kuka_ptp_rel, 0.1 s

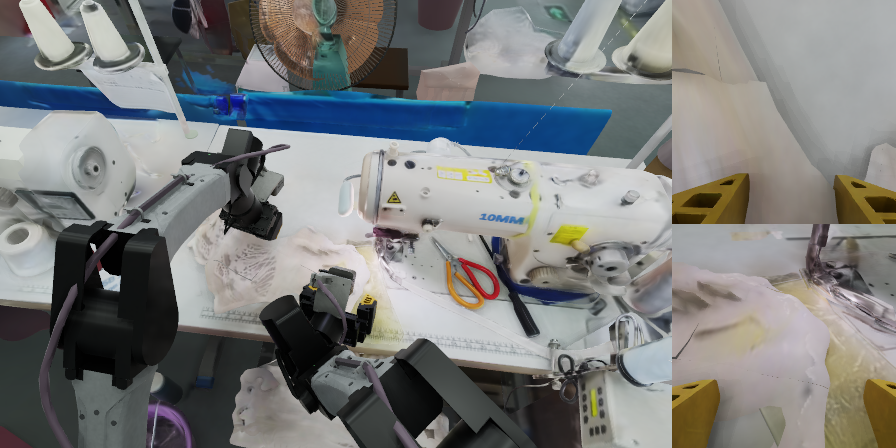R joints 47 126 61 21 54 31, 409 16 24, 88 -23 -41, -21 -97 10, 73. L joints -2 136 112 -49 2 11, 531 205 38, 31 -3 -95, -23 -97 -4, 42. Camera 94 -8 670, 59 7 -80, 13 -99 0

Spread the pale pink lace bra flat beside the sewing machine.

R: GRIP(74.7)
L: PTP_REL {A1 -0.58, A2 -0.60, A3 -0.85, A4 1.17, A5 0.25, A6 -0.09}
L: GRIP(42.4)
